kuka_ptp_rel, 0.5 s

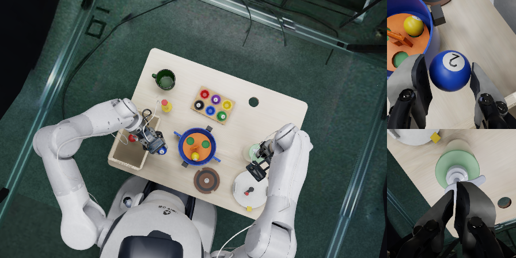R joints -127 83 91 -76 -89 -30 -79, 426 -259 289, -23 12 -97, 50 87 -1, 0. L joints 160 56 -114 -95 58 -30 51, 311 121 141, -35 -74 -57, -88 48 -8, 40. Camera 334 -13 1535, 8 3 -100, 34 -94 0

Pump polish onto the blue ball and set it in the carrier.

L: PTP_REL {A1 2.10, A2 5.48, A3 -2.41, A4 2.06, A5 -13.16, A6 1.07, A7 -1.79}
L: GRIP(0.0)
